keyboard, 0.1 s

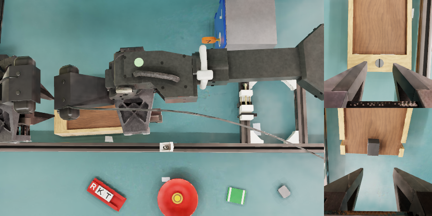R -53 679 140, 1 100 1, -6 -1 100, 35. L -230 681 127, 52 85 4, 5 2 -100, 29. Camera 804, -1 98 18, 100 1 0

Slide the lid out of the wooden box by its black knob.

R> a2 f6 s2 x2 L> a1 f5 s1 x1
